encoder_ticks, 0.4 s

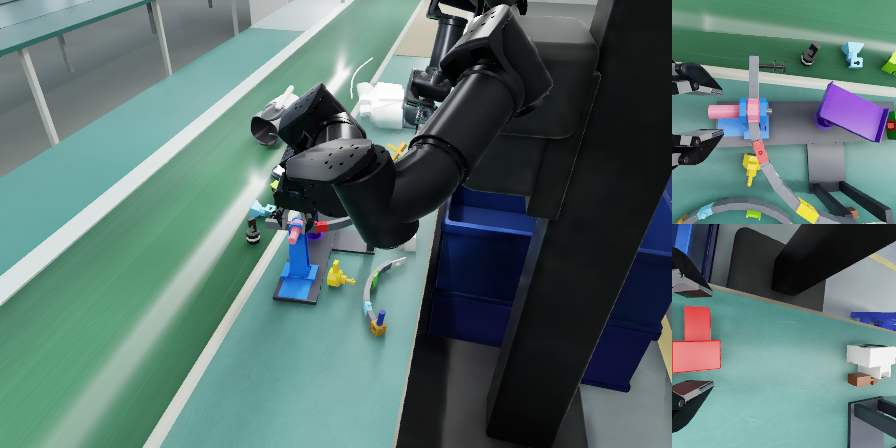R joints 86 -106 -13 -107 -14 -11 12, 145 -316 24, -8 49 -87, 99 15 -1, 81. L joints -51 63 -72 -138 19 70 -39, 359 186 192, 19 -25 -95, -98 -10 -17, 37. Camera 52 989 788, 21 -79 -57, -97 -26 0
3031,847,1896,826,1887,1925,2190,81,1462,2769,1232,475,2260,2842,1604,37

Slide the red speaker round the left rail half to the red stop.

3049,835,1887,833,1882,1925,2180,82,1462,2769,1232,475,2260,2842,1604,37
